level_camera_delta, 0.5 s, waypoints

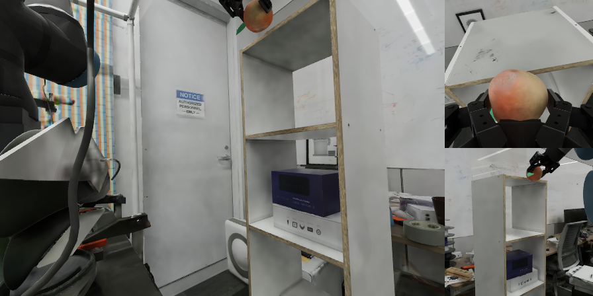R 108 -371 495, 68 54 49, 50 15 -86, 67. Camera -56, 0 -3 100, 100 4 0

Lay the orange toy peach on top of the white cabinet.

R587456563500500500460
